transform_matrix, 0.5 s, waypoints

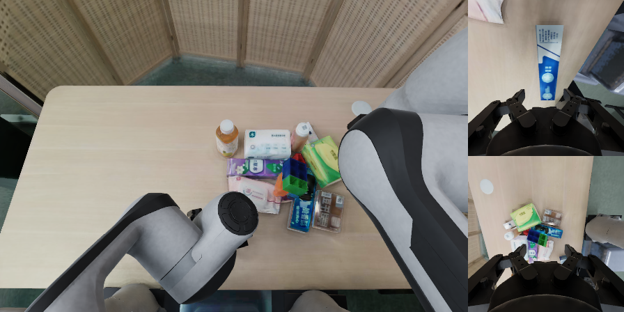R 334 -252 309, 0 1 -100, -100 -1 0, 85. L 179 84 107, -11 33 -94, -95 -30 0, 85. Camera 153 -14 795, 37 0 -93, 3 -100 1
right matrix: 0.006 -1.000 0.000 0.334 -1.000 -0.006 0.012 -0.252 -0.012 0.000 -1.000 0.309; gripper: 0.085
left matrix: 0.283 -0.953 -0.107 0.179 -0.895 -0.303 0.326 0.084 -0.343 0.003 -0.939 0.107; gripper: 0.085

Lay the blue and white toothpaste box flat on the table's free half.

left matrix: 0.286 -0.953 -0.103 0.174 -0.895 -0.304 0.328 0.076 -0.344 -0.001 -0.939 0.086
